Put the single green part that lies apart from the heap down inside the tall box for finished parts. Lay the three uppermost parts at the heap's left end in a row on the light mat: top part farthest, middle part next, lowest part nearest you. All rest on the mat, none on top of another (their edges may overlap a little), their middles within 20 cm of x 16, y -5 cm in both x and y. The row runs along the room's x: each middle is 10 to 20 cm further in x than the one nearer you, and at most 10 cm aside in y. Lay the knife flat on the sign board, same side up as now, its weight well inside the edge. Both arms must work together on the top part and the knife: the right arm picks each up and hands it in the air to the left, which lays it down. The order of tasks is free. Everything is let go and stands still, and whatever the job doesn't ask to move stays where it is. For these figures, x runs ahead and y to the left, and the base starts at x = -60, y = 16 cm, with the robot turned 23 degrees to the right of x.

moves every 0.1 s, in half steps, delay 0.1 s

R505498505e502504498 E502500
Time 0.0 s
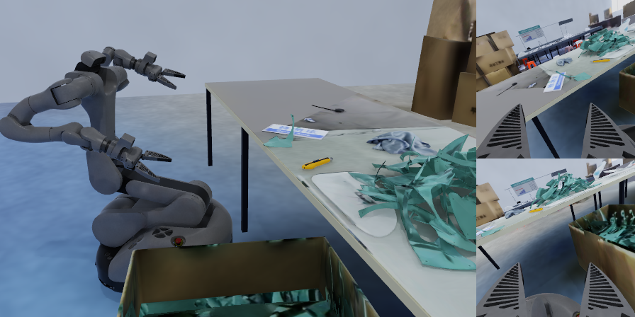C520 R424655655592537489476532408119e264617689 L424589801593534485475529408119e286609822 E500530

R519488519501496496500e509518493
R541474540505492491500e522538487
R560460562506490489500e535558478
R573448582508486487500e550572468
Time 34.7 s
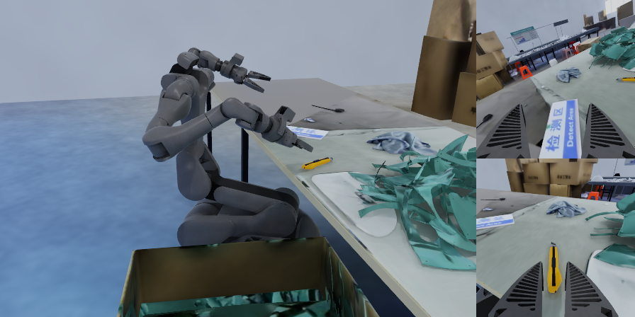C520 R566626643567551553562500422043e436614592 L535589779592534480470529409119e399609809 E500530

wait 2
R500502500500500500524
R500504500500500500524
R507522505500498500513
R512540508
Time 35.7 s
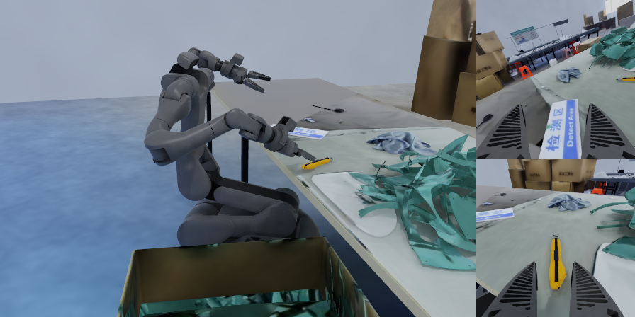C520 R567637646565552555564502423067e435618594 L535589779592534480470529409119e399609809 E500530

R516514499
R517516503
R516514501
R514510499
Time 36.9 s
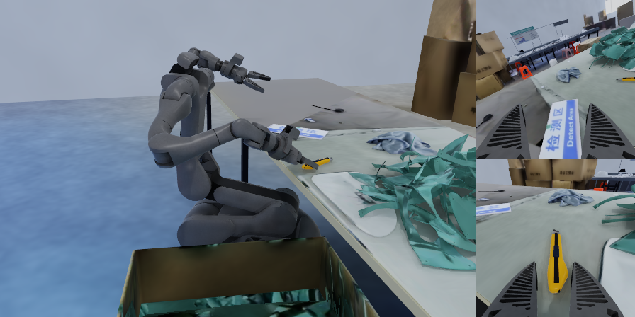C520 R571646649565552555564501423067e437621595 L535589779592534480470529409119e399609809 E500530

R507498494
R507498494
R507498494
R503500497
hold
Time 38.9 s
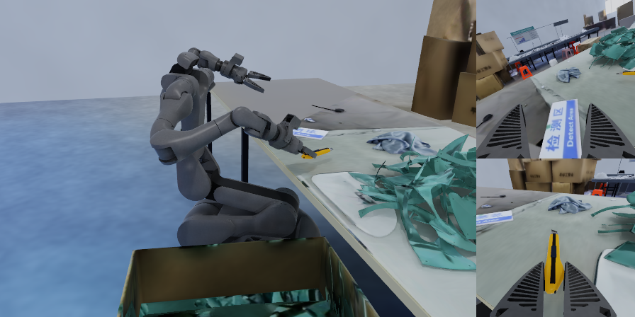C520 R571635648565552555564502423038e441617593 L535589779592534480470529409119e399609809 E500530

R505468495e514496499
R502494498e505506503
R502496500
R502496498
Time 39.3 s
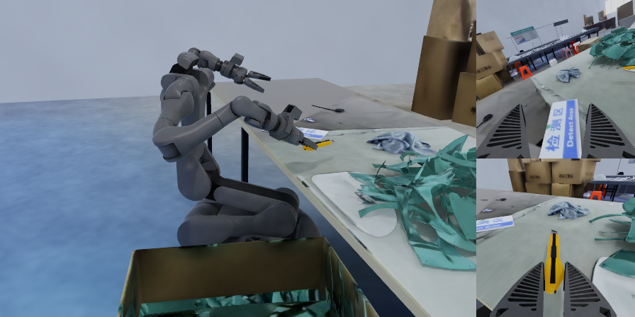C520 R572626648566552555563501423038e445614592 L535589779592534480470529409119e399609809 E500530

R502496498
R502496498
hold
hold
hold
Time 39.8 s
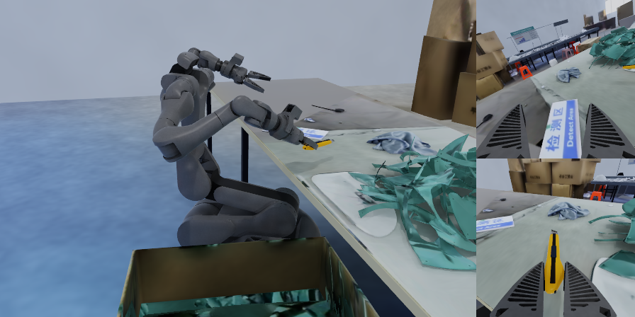C520 R572625648566552555564500423038e445614592 L535589779592534480470529409119e399609809 E500530

hold
R503496503502498498490e500502500
R508488517503494495490e509502502
R516478536505490493490e519502502
R521464553506486489490e531502504
R526446566505482485490e542500503
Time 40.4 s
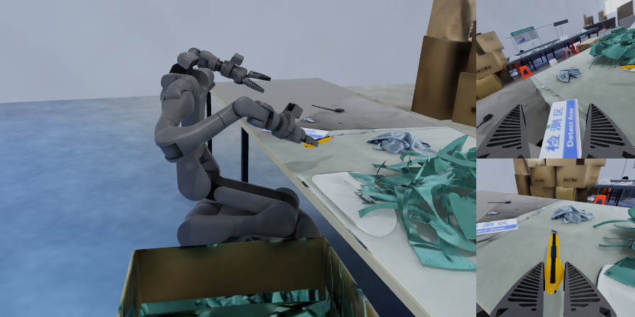C520 R573624651565550558566500425038e446614592 L535589779592534480470529409119e399609809 E500530

R528436582506478482490e550498506
R526422593506474478490e559492506
R520416602505470476490e562486505
R511412608503466475490e567480506
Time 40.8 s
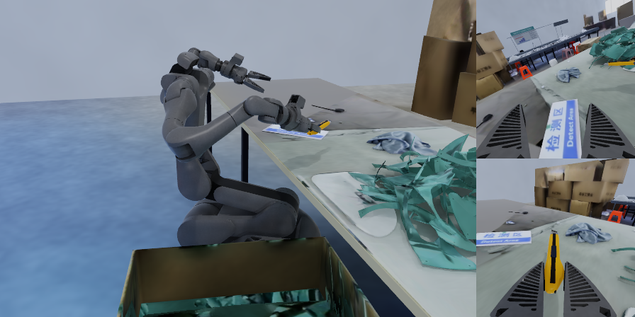C520 R577615668559541569577496436037e455614593 L535589779592534480470529409119e399609809 E500530

R503410610499464474490e571472507
R493412612496464472490e571464507
R480418609494462473490e567456506
R471432602493462475490e563450507
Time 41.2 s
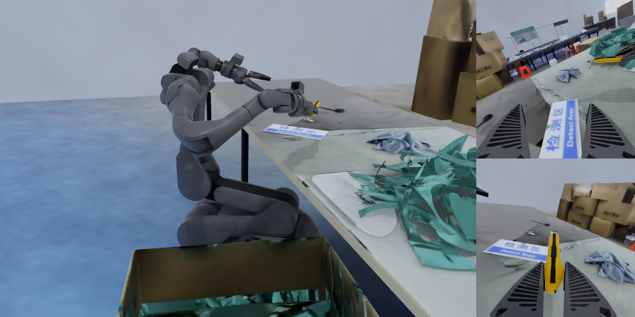C520 R577602690546533583589483458037e468610595 L535589779592534480470529409119e399609809 E500530

R467442593489464476490e559444506
R460454582487466476490e553440507
R459464568485468477490e546440506
R460476553484470481490e538440506
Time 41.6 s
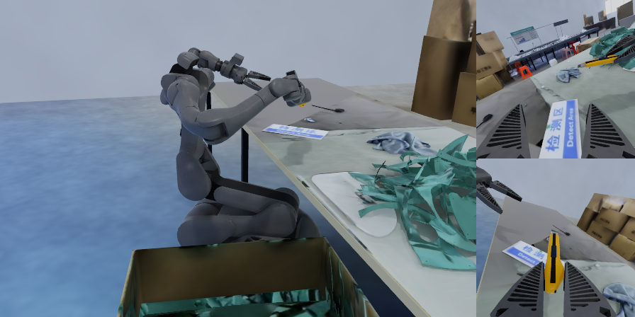C520 R568594711525535590593466487037e480599596 L535589779592534480470529409119e399609809 E500530

R464486542484474483490e532442505
R470490531485478485490e524448505
R474496520487482488490e517458504
R483496514490488492490e511468502
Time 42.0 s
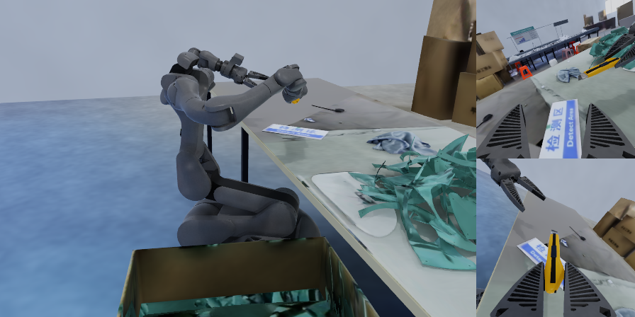C520 R561593719513544589590457508037e486589597 L535589779592534480470529409119e399609809 E500530

R490498508495492495490e506480501
R495498503e502492500
hold
hold
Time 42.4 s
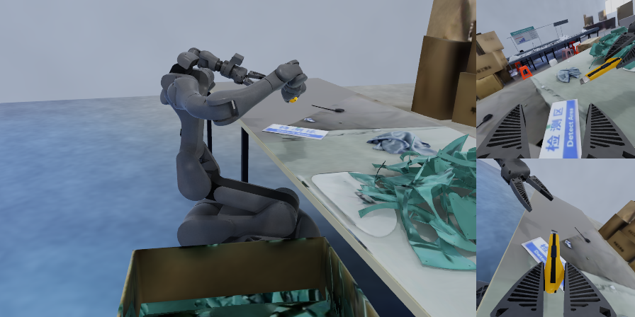C520 R559593720510546588588454514037e488585597 L535589779592534480470529409119e399609809 E500530

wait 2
L502494498500502498500e501498504
L506478491501506496500e505490513
L513454477500514492500e508476529
L519434465502522489500e515464542
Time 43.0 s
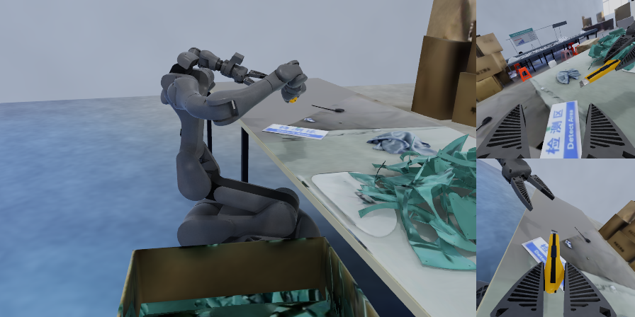C520 R559593720510546588588455514037e487585597 L536586778592532477468530410119e400608811 E500530

L521424457501528487500e521456553
L522418448503534487500e531450557
L522420442505538487500e538442562
L526430437508540488500e546436564
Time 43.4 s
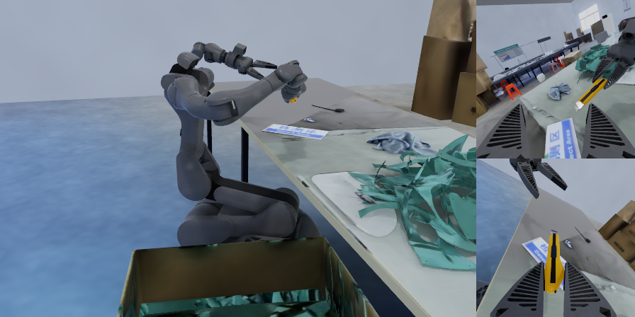C520 R559593720510546588588455514037e488585597 L540573771589526463455534417119e404600819 E500530

L525446435512542491500e556432562
L525468435515544493500e565432558
L526494437518544496500e570436552
L522520442520542500500e575438545
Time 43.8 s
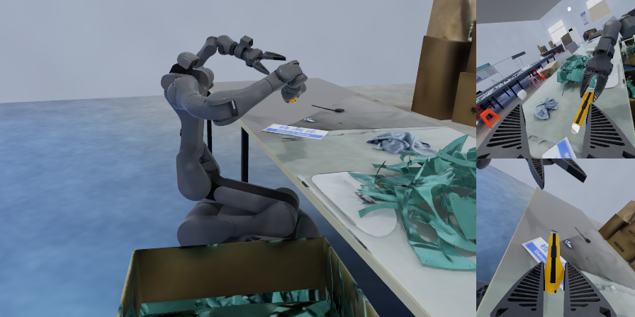C520 R559593720510546588588455514037e488585597 L547562758574525438434545439119e416586833 E500530

L519544447523540503500e577442537
L517562454524536505500e576450529
L512574463524534507500e572458521
L506578472522530508500e565466515
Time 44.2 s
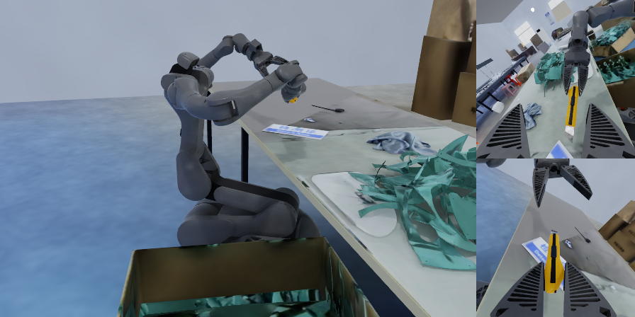C520 R559593720510546588588455514037e488585597 L551573749555538426421551467119e431576840 E500530

L502574479520524508500e553474511
L497560486515518505500e540482506
L498536492509512504500e523490503
L500514498504506501500e513494501
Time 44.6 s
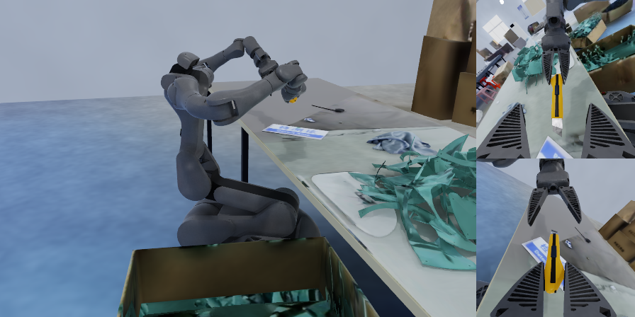C520 R559593720510546588588455514037e488585597 L551585746543549424415551485119e440571842 E500530

hold
hold
hold
hold
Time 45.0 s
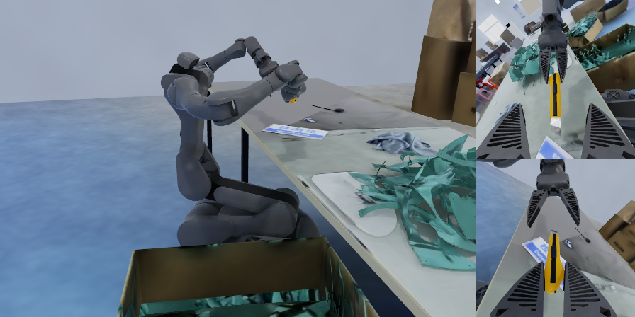C520 R559593720510546588588455514037e488585597 L551587746541551424414550488119e442570842 E500530

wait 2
L505504493500500500460
L507508486500500498460
L509510484500498498460
L504510483502500498478
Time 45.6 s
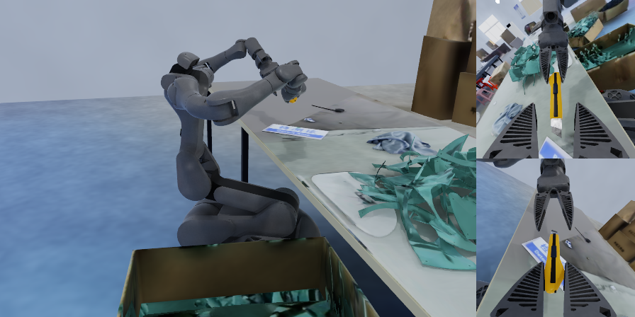C520 R559593720510546588588455514037e488585597 L552588744541550424415551487070e443571842 E500530

L503512485502500500487e513512501
L505510487e513514501
L506502489
L506504491500500498500
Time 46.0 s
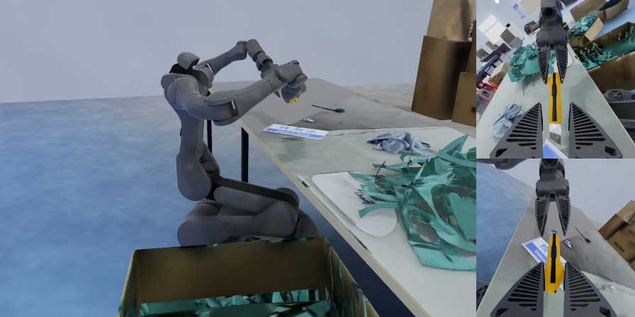C520 R559593720510546588588455514037e488585597 L553590741541551424415551488052e445572842 E500530

L505506493
L504502491
L502502489501500496500
L502504489
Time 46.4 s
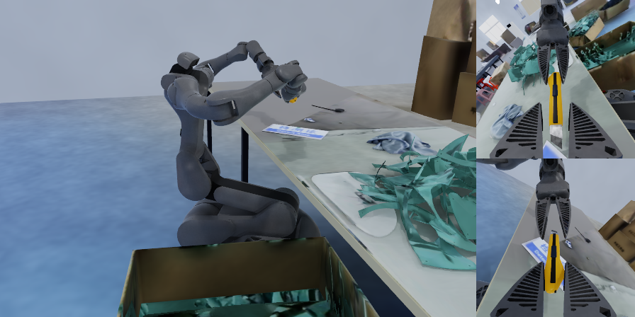C520 R559593720510546588588455514037e488585597 L554591740541550424415551488052e446572843 E500530

L502504491
L504502491
L502504489
L502506491
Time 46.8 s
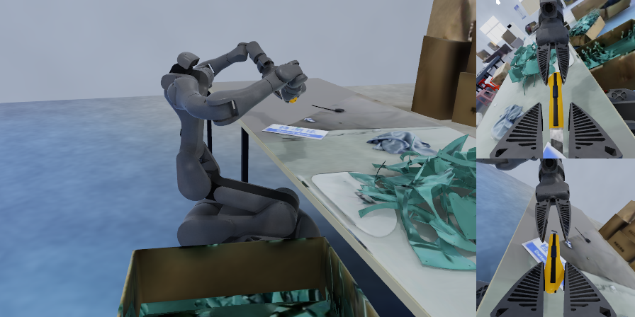C520 R559593720510546588588455514037e488585597 L555592739542550425416553488052e446572843 E500530

L502506491
L502504491
L502506491
L501504494e502510502
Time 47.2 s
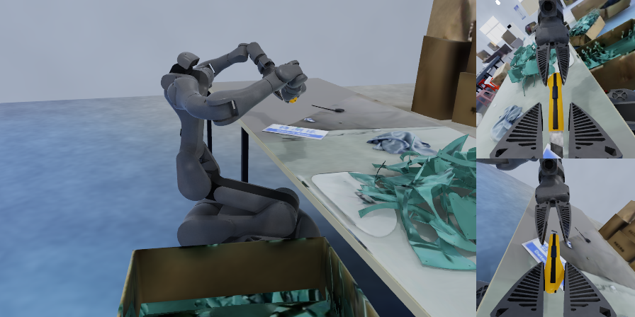C520 R559593720510546588588455514037e488585597 L556593737542550424416553488052e447571843 E500530

L499502496e500510500
hold
hold
hold
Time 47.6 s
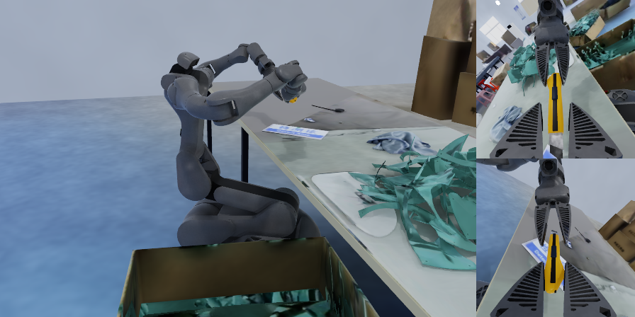C520 R559593720510546588588455514037e488585597 L556593737542550424416553488052e448572843 E500530

L500500500500498498460
L500500500500498498460
L500500502500498500469
L500500502500500500475
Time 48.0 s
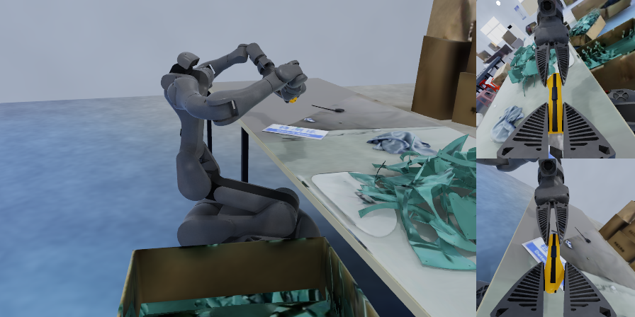C520 R559593720510546588588455514037e488585597 L556593736543550424416553488026e448572843 E500530

L500500502500500500475
L500500502500500500475
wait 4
R502498500500502500523
R502498498500502500523
R501496496500500500521
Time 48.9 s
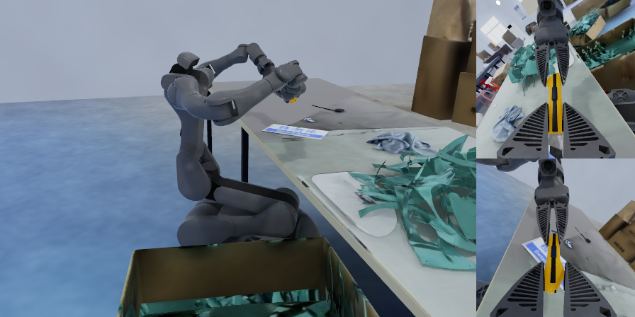C520 R559593720510546588588455514047e487585597 L556593737543550425416553488026e448572843 E500530

R497494495
R496484482
R496472470
R496458452
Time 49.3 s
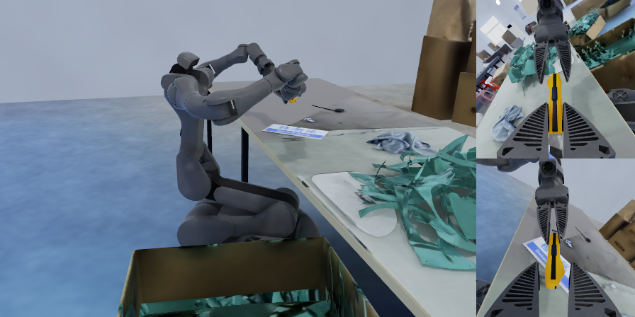C520 R559592718510547588588455514058e487584596 L556593737543550425416553488026e448572843 E500530

R493450440
R498466462
R501484487
R498494498
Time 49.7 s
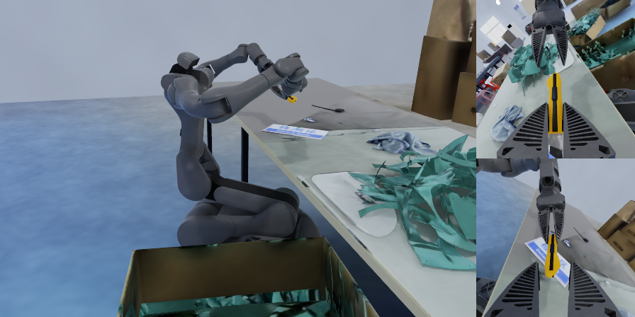C520 R558586709510547588588455514058e484582594 L556593737543550425416553488026e448573843 E500530

R498494498
R498496500
R498494500
R498496500
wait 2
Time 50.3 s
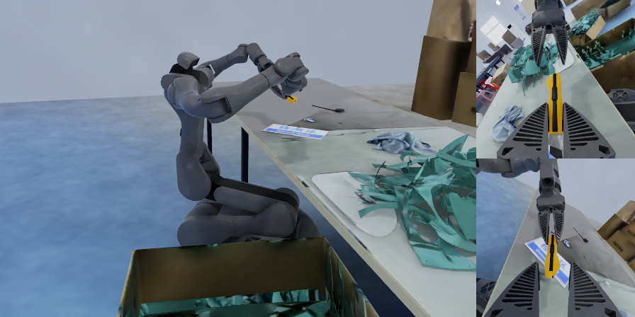C520 R558585709510546588588455514058e484582594 L556593737543550425416553488026e447573843 E500530

hold
L507500505498496500490e496502501
L525506521489482506490e485510499
L543518546481466514490e471522500
L557538574476452521490e460532496
L560560598473444526490e452540494
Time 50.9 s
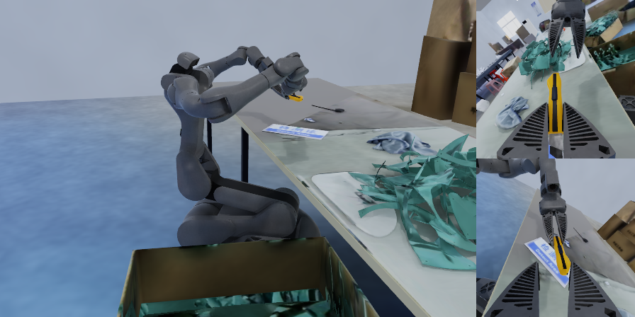C520 R558585709510546588588455514058e484582594 L563596743552545428417546468026e444576842 E500530

L547586617472438531490e447548491
L528610623475438534490e444552485
L503626618481442535490e447552483
L480630600487450535490e453550481
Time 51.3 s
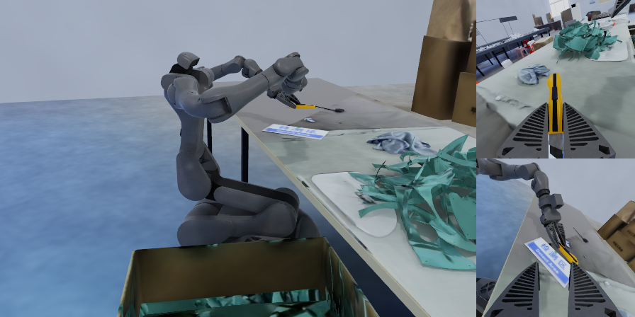C520 R558585709510546588588455514058e484582594 L572614766570547446432519429026e434584841 E500530

L465620577491460533490e461544482
L462594551493472524490e468536482
L471558527495484515490e479522488
L483524508499494506490e491510496
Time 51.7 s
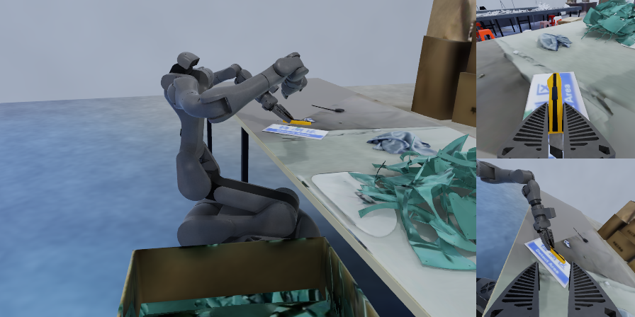C520 R558585709510546588588455514058e484582594 L567636780572558461451502413026e427592837 E500530

L494506499
L495502497
L495504497
L495504497
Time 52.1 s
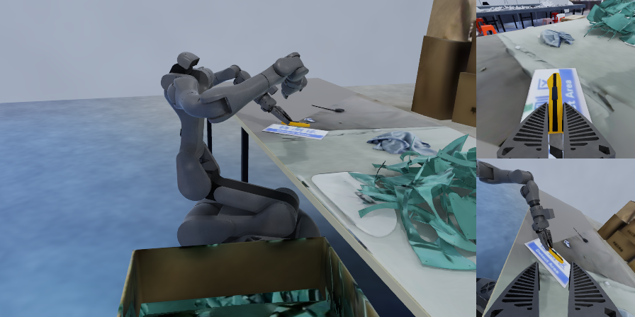C520 R558585709510546588588455514058e484582594 L566637781572559462453501412026e426593837 E500530

L497502497
L498502498
hold
hold
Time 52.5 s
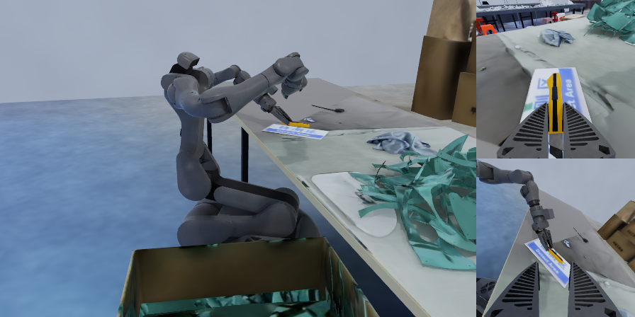C520 R558585709510546588588455514058e484582594 L565638781572559462453501412026e426593837 E500530

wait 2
L500504500
L500508500
L500508500
L502506500
L504506499
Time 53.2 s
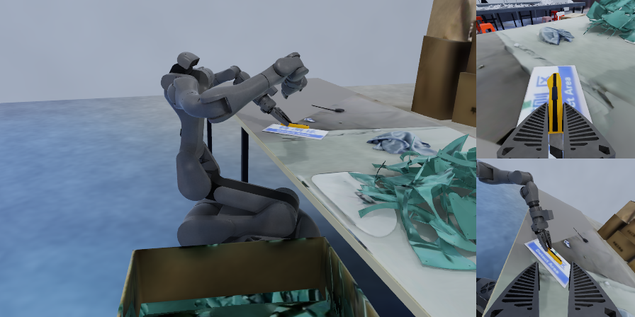C520 R558585709510546588588455514058e484582594 L565640781571560462453501412026e426594837 E500530

L504506499
L502506500e498490500
L502506500e498490500
L502508500
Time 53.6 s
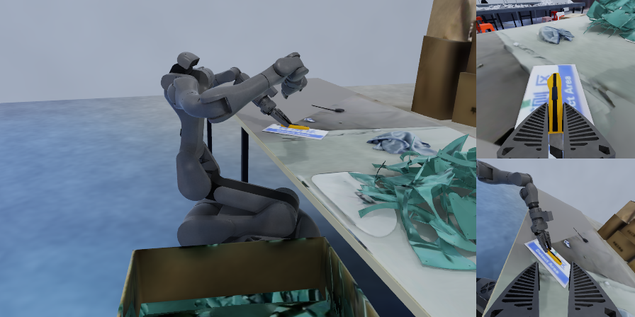C520 R558585709510546588588455514058e484582594 L565641781571559462453501412026e426593837 E500530

L502506500
L502506500
L502506500
L502506500
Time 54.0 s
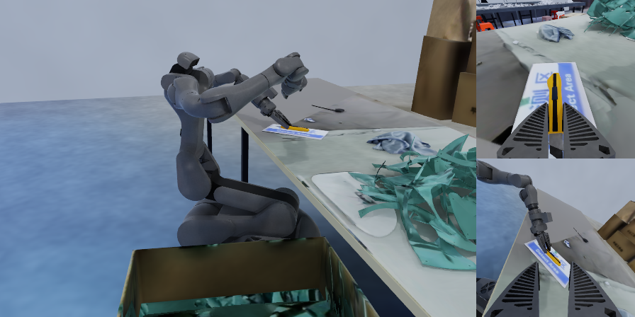C520 R558585709510546588588455514058e484582594 L565643781571559462453501412026e425593836 E500530

L502506500
L502506498
L500500500
L500500500
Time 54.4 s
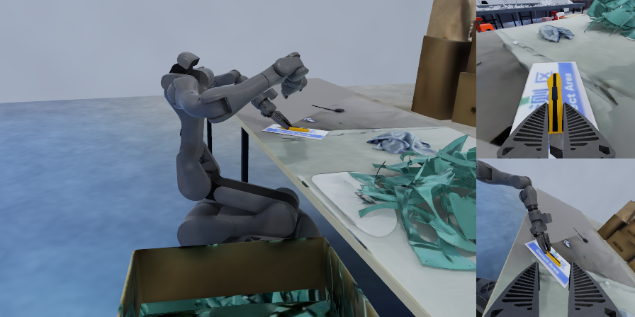C520 R558585709510546588588455514058e484582594 L565644780572559462453501412026e425593836 E500530

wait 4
L498498502500500500525
L498496502500500500525
L498492502500500500522
L497490503
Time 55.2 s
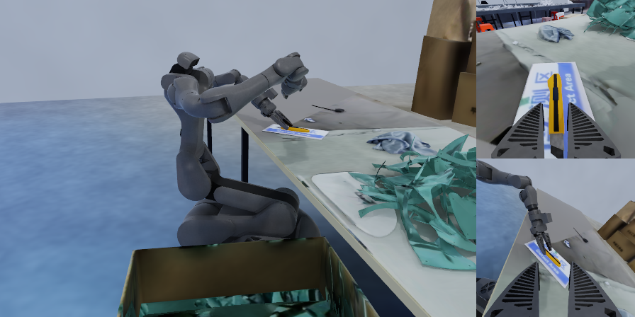C520 R558585709510546588588455514058e484582594 L565644780571559462452501412046e425593836 E500530

L489470506
L481450508
L475422509
L474402512
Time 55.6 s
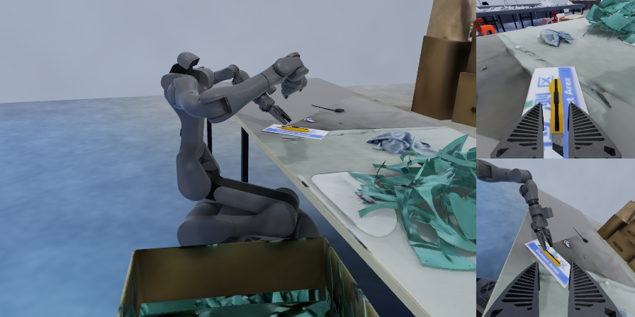C520 R558585709510546588588455514058e484582594 L562635782571559462453501412048e423591836 E500530

L481394514
L484392514e493420506
L491440508e490434502
L498494502
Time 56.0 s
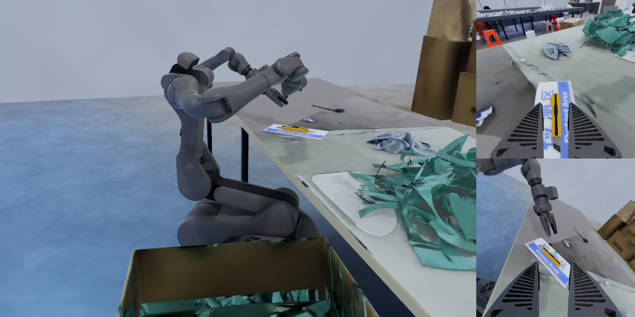C520 R558585709510546588588455514058e484582594 L558614784572558462452501412048e422583836 E500530

hold
L504496499
L504494499
L504494499
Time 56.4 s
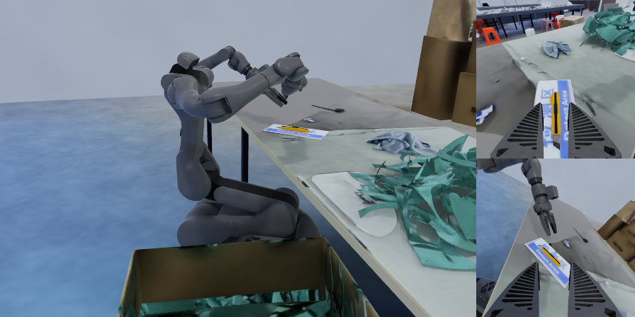C520 R558585709510546588588455514058e484582594 L558614784571560462452501412048e422579837 E500530

L502496502
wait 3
R504496501502502500500e498498498
R515486503507506503500e495496497
R533472503516514507500e495494497
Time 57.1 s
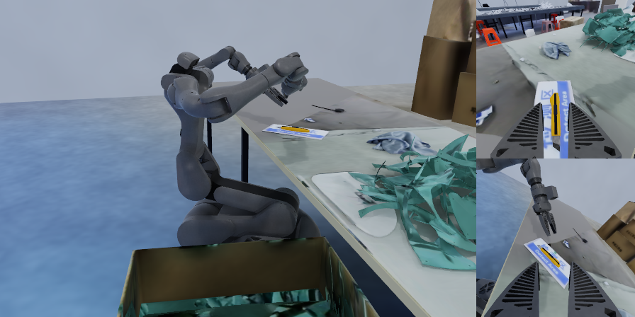C520 R558584710511545589588455512058e483581594 L558614784571559462452501412048e422579837 E500530

R557458498523522511500e493492495
R579452489528528517500e493488495
R603444474532536518500e491484494
R625440451535544519500e488484492
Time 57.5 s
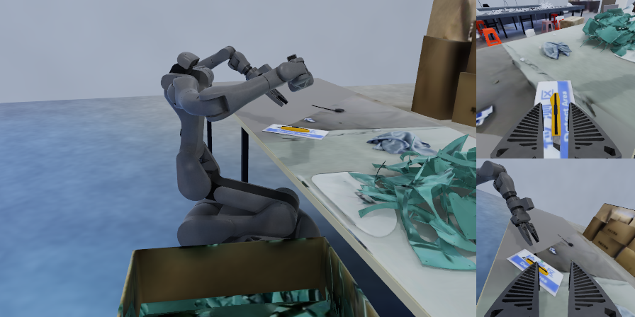C520 R568577710519533593592462495058e482580593 L558614784571559462452501412048e422579837 E500530

R643442423538550523500e486482493
R659456391538558527500e484482491
R668468356538564527500e481482490
R663492322537568529500e479482490
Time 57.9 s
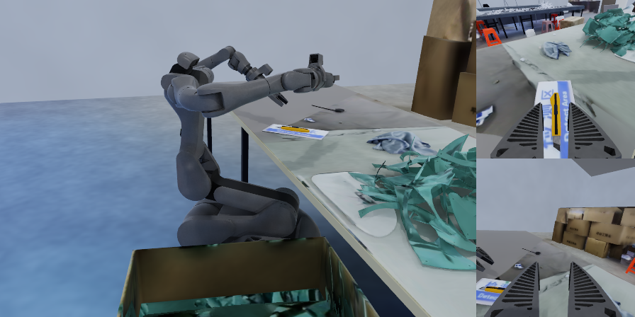C520 R600566693552511585585489449058e478577591 L558614784571559462452501412048e422579837 E500530

R652512292535570529500e478482490
R631532268531572530500e478482490
R602550251529572533500e476482491
R569570248527570533500e476484491
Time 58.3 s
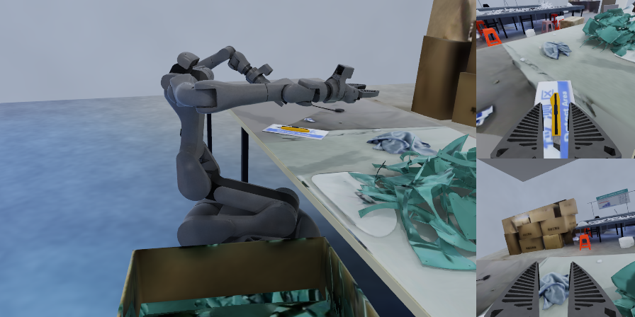C520 R627571656582509556554520418058e475575589 L558614784571559462452501412048e422579837 E500530

R536584255526566533500e476488491
R507588274523560532500e476490493
R484590299520554528500e478490494
R470582332516546525500e480492494
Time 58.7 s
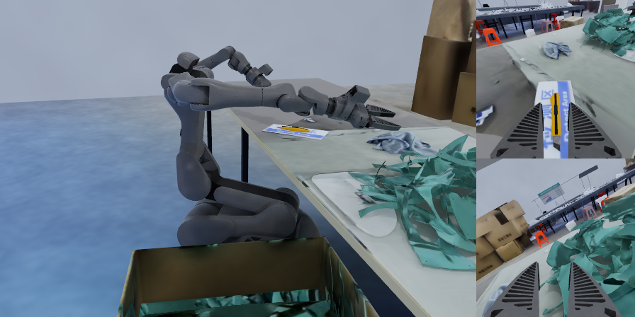C520 R636592603595527512498546411058e469572588 L558614784571559462452501412048e422579837 E500530

R467560366512538520500e487492497
R469548402512528516500e489494498
R479526441506516509500e494496499
R492508473501506504500e498498498
